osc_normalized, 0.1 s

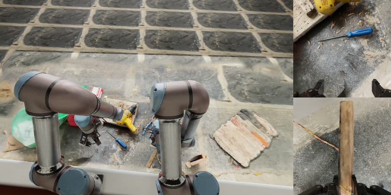R 306 -123 126, -6 -8 -99, 49 87 -10, 27. L 311 320 222, 0 0 -100, -77 -64 0, 87. Camera -93 -15 1308, 57 -1 -82, 1 -100 2

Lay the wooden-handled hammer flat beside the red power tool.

[-0.046, -0.145, 0.009, -0.011, -0.021, -0.133, 1.00, 0.000, 0.000, 0.000, 0.000, 0.000, 0.000, -1.00]
